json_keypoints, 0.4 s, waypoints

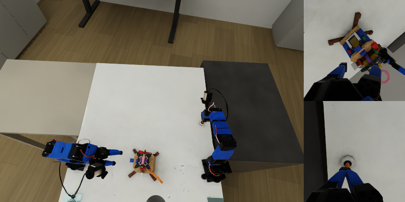R 234 -272 47, 9 2 -100, -11 99 1, 0. L -6 122 144, -4 -73 -68, 71 -51 49, 45. Camera -90 -19 824, 47 2 -88, 8 -100 2
{"right": {"points": [223.6, -274.8, 166.6, 235.2, -282.2, 47.0, 233.1, -262.3, 47.2]}, "left": {"points": [-0.6, 209.4, 226.0, 17.3, 105.5, 160.0, -29.1, 138.7, 127.7]}}

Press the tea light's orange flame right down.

{"right": {"points": [222.9, -273.2, 160.5, 235.5, -280.4, 41.0, 233.2, -260.6, 41.2]}, "left": {"points": [-0.5, 209.4, 226.0, 17.5, 105.4, 160.1, -29.3, 138.8, 127.6]}}
